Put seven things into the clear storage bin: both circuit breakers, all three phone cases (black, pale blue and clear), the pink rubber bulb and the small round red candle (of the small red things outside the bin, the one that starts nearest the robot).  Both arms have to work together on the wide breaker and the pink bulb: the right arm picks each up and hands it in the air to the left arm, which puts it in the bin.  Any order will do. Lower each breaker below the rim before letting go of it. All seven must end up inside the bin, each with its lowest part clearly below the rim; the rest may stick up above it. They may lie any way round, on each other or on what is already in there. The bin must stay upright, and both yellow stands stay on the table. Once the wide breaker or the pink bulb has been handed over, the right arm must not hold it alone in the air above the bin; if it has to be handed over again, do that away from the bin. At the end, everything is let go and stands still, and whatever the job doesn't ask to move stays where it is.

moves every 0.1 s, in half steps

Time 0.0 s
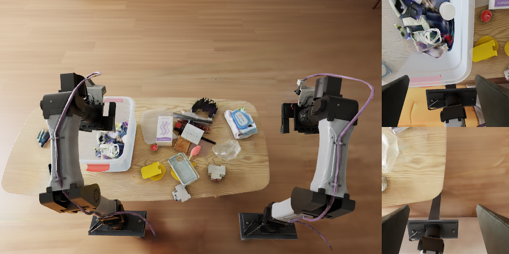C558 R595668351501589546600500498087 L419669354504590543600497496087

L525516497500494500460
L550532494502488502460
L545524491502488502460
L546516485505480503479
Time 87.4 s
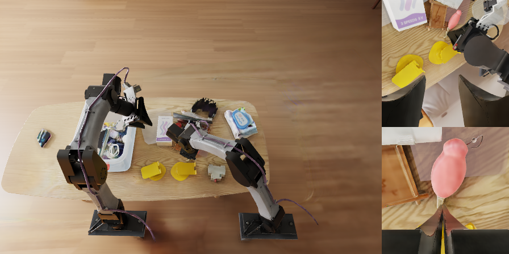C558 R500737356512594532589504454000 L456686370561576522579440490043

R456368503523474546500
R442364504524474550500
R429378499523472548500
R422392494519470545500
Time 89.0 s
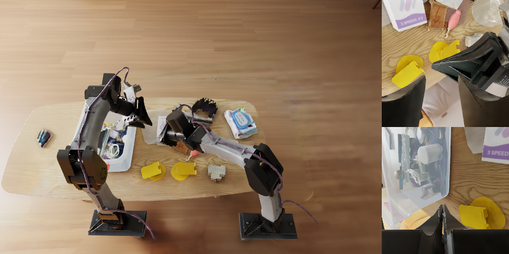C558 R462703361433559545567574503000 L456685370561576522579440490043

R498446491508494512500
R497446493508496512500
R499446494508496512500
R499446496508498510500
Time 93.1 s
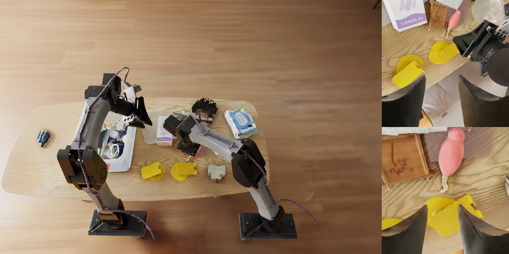C558 R498725355515595529588501452040 L456686370561576522579440490043

R508516512502504492500
R507510508501504494500
R503500505
R501498504
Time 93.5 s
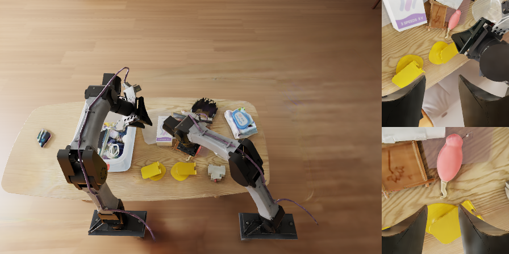C558 R499726357518594530587499451040 L456686370561576522579440490043

hold
hold
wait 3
R502518498500504500493
R507536497500508500493
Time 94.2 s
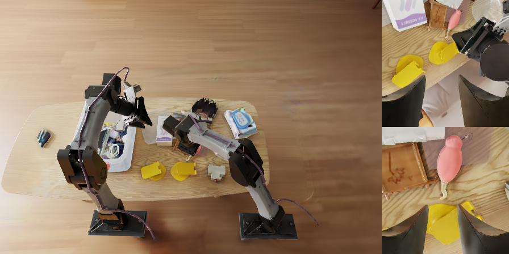C558 R499726357518594530586500450035 L456686370561576522579440490043

R509536494498508500500
R516544491497506497500
R512544492497506497500
R512542490497504497500
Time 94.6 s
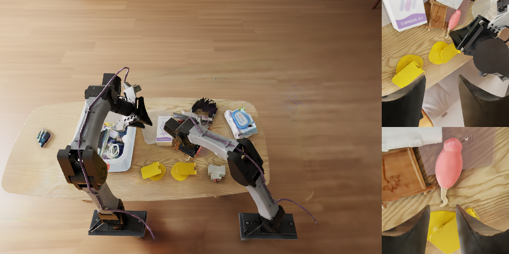C558 R500731357519594530585500447033 L456686370561576522579440490043

R510540492
R510538492
R508538491
R508532490
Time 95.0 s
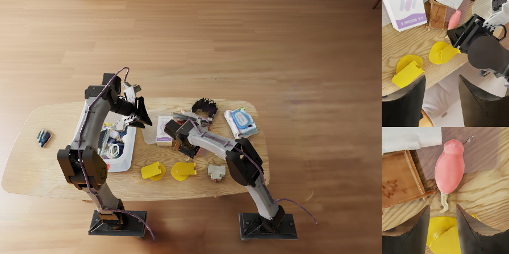C558 R500734357519594530584500446033 L456686370561576522579440490043

R508532491
R508532491
R508532493
R508530491
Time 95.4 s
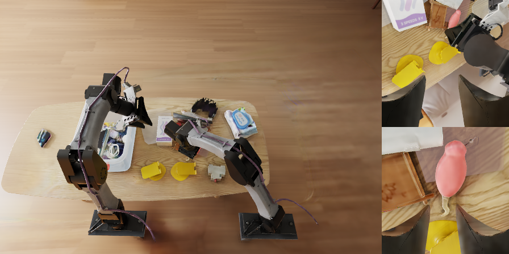C558 R499736358519594530584500446033 L456686370561576522579440490043

R508526491
R508520491
R508518491
R508518491
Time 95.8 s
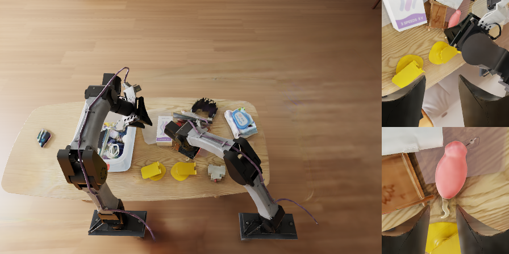C558 R500737358519594529584500446033 L456686370561576522579440490043

R508518491
R508514491
R503508495
R501504496
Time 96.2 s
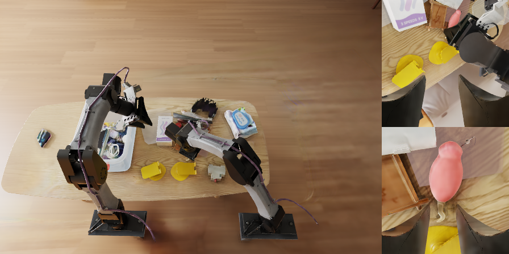C558 R501739357520594529584498446033 L456686370561576522579440490043

hold
hold
hold
hold
R496502501500500500494
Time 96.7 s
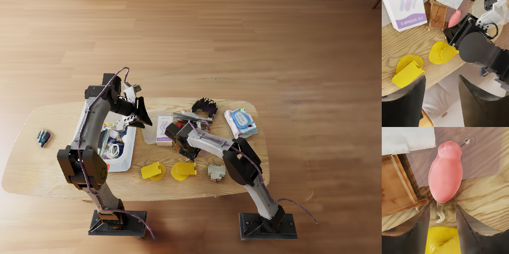C558 R501739357520594528584498446032 L456686370561576522579440490043

R496504501500500500494
R496504501500500500469
R496502501500500500472
R498502500500500500489
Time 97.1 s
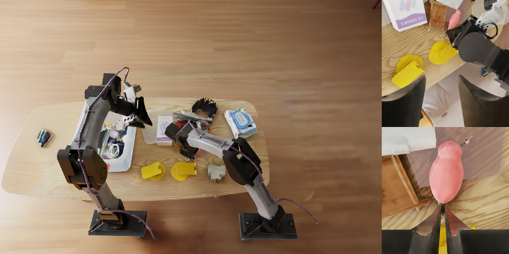C558 R501739357520594529584499446005 L456686370561576522579440490043

R496502501
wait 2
R498486502503496507496
R495472503506492511496
R490442500510484522496
R489412496514480532496
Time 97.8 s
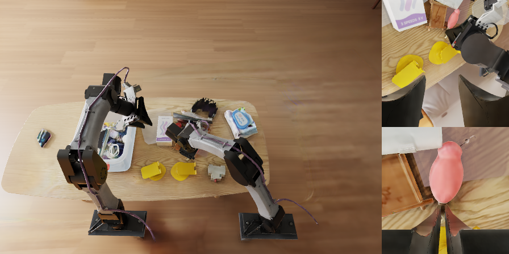C558 R499739357514594532586505448005 L456686370561576522579440490043

R475386493516474538496
R460364496519472543496
R442368492519468543496
R432382483518468539496
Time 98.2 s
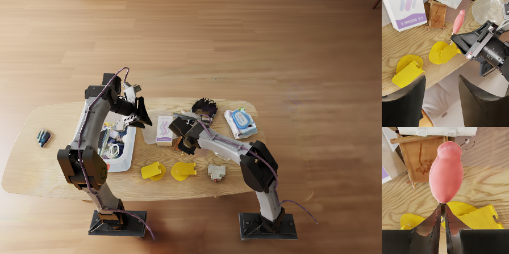C558 R493725359493591541587525458005 L456686370561576522579440490043

R428396481516466538496
R423396475516464538496
R421390477518464541496
R423384479520464541496
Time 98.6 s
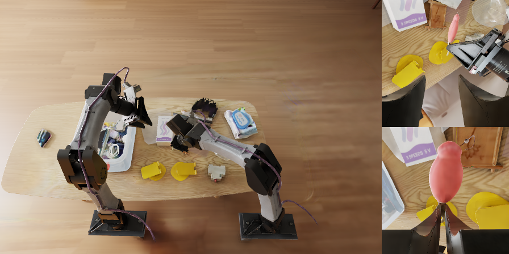C558 R480714359469583546585546473005 L456686370561576522579440490043

R426386484519466543496
R427388488521466543496
R441400487520468539496
R456414485518472532496
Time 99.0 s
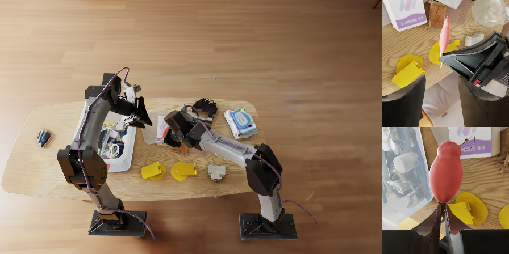C558 R468705361448571548576564488005 L456686370561576522579440490043

R472430480513476523496
R482440480512480519496
R485442483511482517496
R492448482509484514496
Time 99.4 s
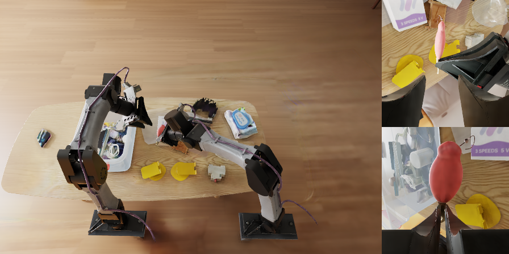C558 R464703362440565547572570495005 L456686370561576522579440490043

R491448484511484517496
R490452488514484519496
R488452487514482519496
R495454485511484515496
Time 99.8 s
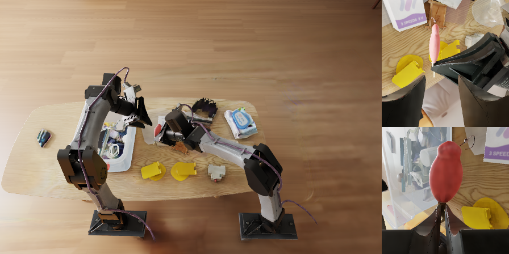C558 R461702361434558547566575501005 L456686370561576522579440490043

R500454482510488510496
R505458485509490508496
R505456485507492508496
R505450487509492508496
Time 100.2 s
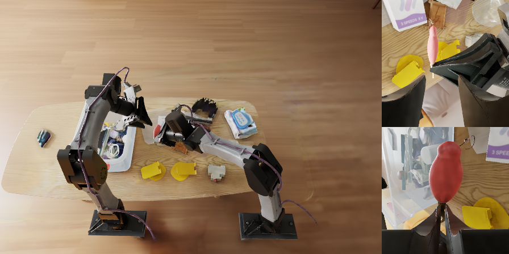C558 R461702361432558546566575503005 L456686370561576522579440490043

R505450487509492508496
R504454491509494508496
R503464495505496505496
R503484497
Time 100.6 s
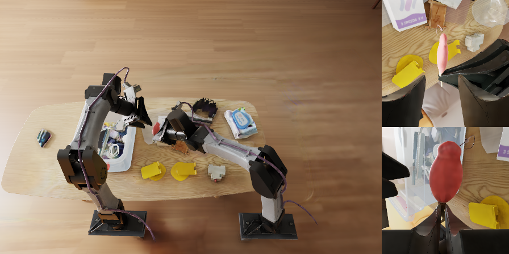C558 R461696360429553546563578508005 L456686370561576522579440490043

hold
R502506500
R502506500
R502504502
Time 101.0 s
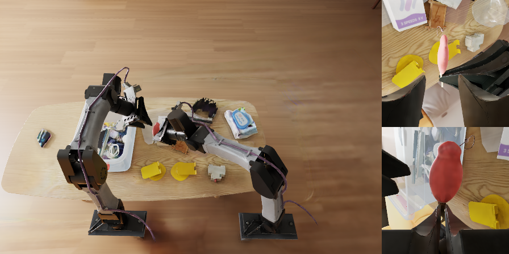C558 R461696359429554545563577508005 L456686370561576522579440490043

R500504502
hold
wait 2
L515518499500504498500
L529534500501506496500
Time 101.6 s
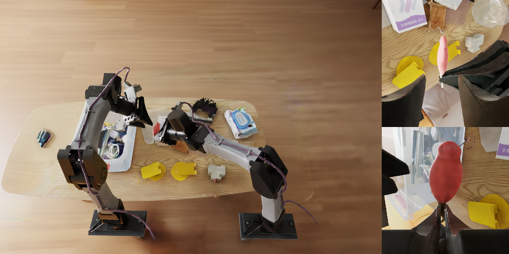C558 R462696359429554545563577507005 L457686371561576523579440488043

L537548498499506496500
L535546491495504495500
L528534492493502494500
L524526493493500496500
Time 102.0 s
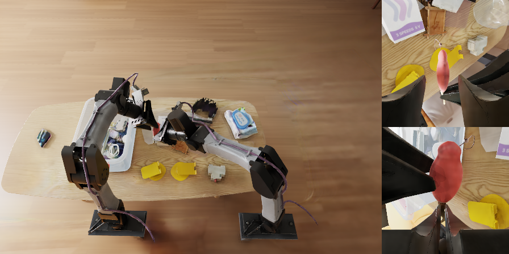C558 R462696359429554545563577507005 L462693372563575521578440484043

L522524494495498497500
L519526496493498496500
L516528493492496498500
L509522494492496498500
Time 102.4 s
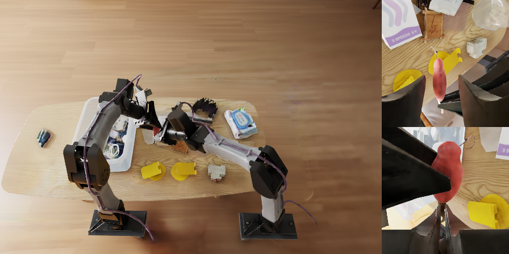C558 R462696359429554545563577507005 L465695372563574521577439483043

L510524492490496498500
L509524496492496498500
L509526496492498498500
L508522493492498500500
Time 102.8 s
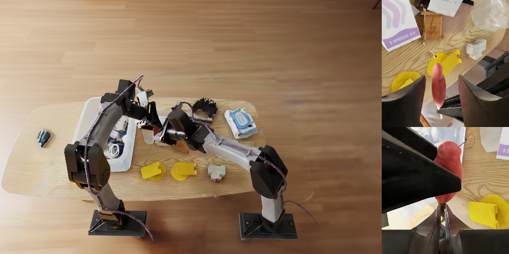C558 R462696359429554545563577507005 L466696373564574521577439483043

L504520493492496500500
L502516492494496499500
L500514492494496499500
L500512492494498499460
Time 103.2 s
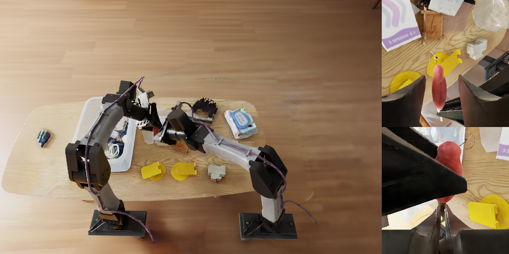C558 R461696359429554545563577507005 L466697372564574520577438484033

L499506496496498499460
L499504496496498499478
L503502495495498497490
L503502495497498497490
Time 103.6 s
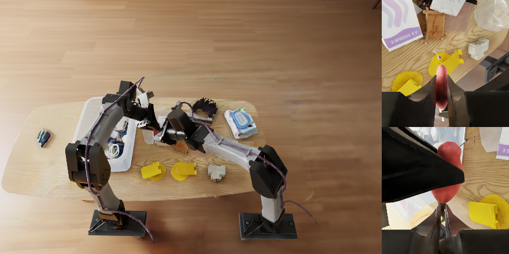C558 R461696359429554545563577507005 L466698372563575521578439484012

L503502495497498497490
L501500496
R500496502 L501498496
R500496502 L503496497
R500496502 L503496497
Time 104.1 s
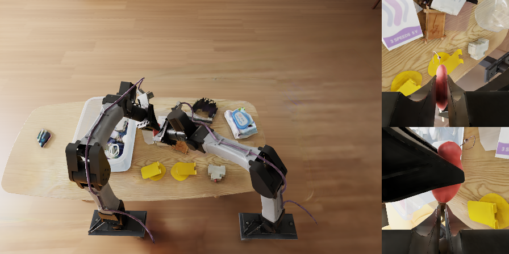C558 R462697359429555544563577507005 L466698372563575520578439486012

R500496502 L502496498
R500496502 L502496498
R500496502 L502496498
R500496502 L502496498
L502496498
L502496498
L502496498
L502496498
L502496498
L502496498
L502496498
L502496498
L502496498
L502496498
R500498500502500500522 L502498498
R500498500502500500522
R502500500500500500516
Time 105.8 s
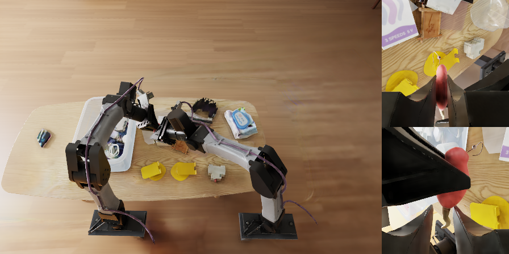C558 R461695360428552545562578508025 L467698372565573519576436487012

R505508497 L495502503
R505506497 L491504504505502507490
R505506497 L491504504505500507490
R514500491 L491504504505500507490
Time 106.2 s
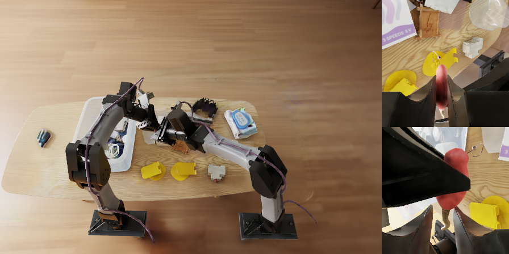C558 R461696360428553545562578508026 L467698371565573519576436487012

R521490486 L491504504503500507490
R538476475 L467488501504498511490
R555462465 L445472499507494514490
R557464465503492497500 L427454505513492517490
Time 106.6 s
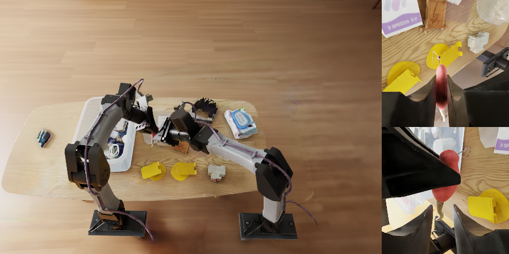C558 R465692357429554545563577508026 L463698368561577516579440490012

R549478472506484491500 L415440517521490519490
R542498474507478485500 L410440520522490521490
R528512475503480488500 L437460519517494516490
R529508471504476489540 L434466521515496517490
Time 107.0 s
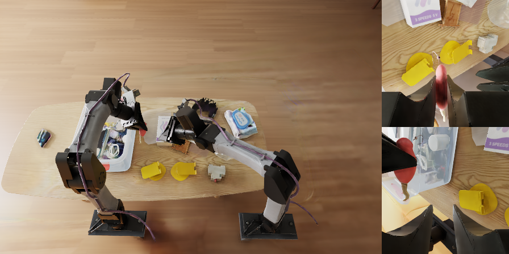C558 R471691356430557543567572514034 L452690368554581523584447491011

R538504467504472489540 L424468519512494521490
R546502465507468485540 L407464525513492523490
R535496471506474491521 L429476526512494519490
R536502467508472491513 L428486530510496521490
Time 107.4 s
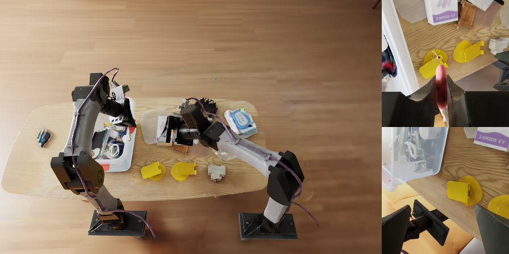C558 R476691354430561537571567524084 L441685369545584529589455491011

R540508464506470489500 L420494528507496524490
R550514459507466485500 L402496536506492528490
R538510465506474491500 L424504531504494521490
R538514465506472491500 L423520533501494523490
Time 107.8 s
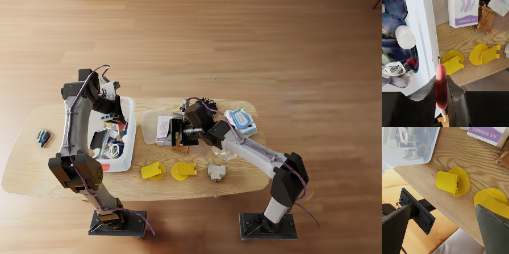C558 R482692351430564532571561535085 L431682371535588534594466492011

R543520460504470489500 L420530532501494525490
R552524460505466485500 L404536537500490527490
R553526460507466485500 L400544538500490527490
R553526460509464486500 L402554536498492526490
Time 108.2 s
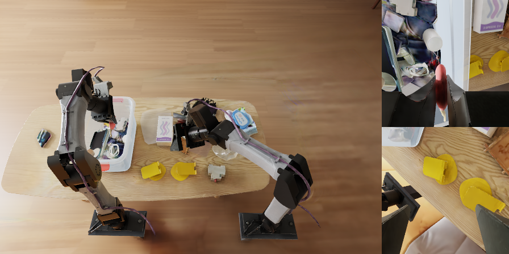C558 R489695348432569525571553546085 L419686375523590537597477496011

R553526460509464486500 L405562533495494525490
R538518467506472491500 L430556520490496518490
R539520470506472491500 L433566516488496518490
R544526466504470489500 L429574518490496518490
